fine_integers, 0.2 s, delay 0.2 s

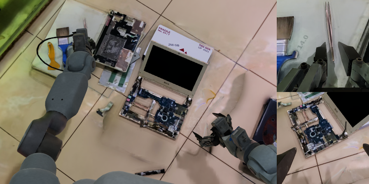R 369 -160 205, 40 58 -71, 82 -57 0, 101. L 648 380 61, 63 23 -74, 34 -94 0, 20. Camera 97 15 1467, 25 6 -97, 23 -97 0
36938,-16044,20515,-23190,-12123,-9489,10126,64763,38048,6087,-27757,-4840,-10762,1970

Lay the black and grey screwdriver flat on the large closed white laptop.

36942,-16047,20515,-23198,-12107,-9498,10135,60958,34106,8446,-28444,-2652,-10777,2164
